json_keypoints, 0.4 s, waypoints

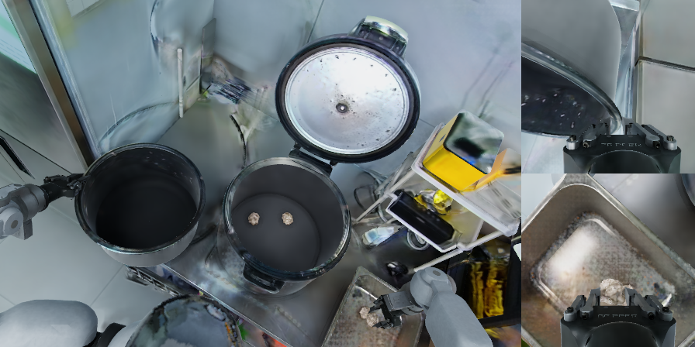R 280 -534 96, -13 6 -99, 91 40 -10, 36. L 422 445 223, 78 -15 -61, 10 99 -12, 18. Camera -1 -4 1196, 53 -5 -85, 22 -96 19
{"right": {"points": [295.4, -540.7, 214.9, 253.9, -545.1, 98.9, 305.2, -522.8, 93.4]}, "left": {"points": [328.4, 463.9, 296.0, 423.5, 464.2, 220.4, 419.7, 426.6, 225.1]}}

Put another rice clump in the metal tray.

{"right": {"points": [265.0, -574.0, 148.3, 223.1, -577.0, 32.6, 273.0, -555.6, 26.8]}, "left": {"points": [328.2, 464.6, 295.1, 421.6, 456.2, 219.6, 419.7, 436.4, 222.1]}}
